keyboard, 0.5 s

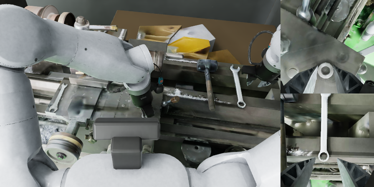R 410 585 574, 6 95 30, 99 -1 -16, 35. L 27 663 497, 17 98 7, 36 0 -93, 25. Camera 676, 1 74 67, 100 -2 0

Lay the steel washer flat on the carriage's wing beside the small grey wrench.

L> r4 x25
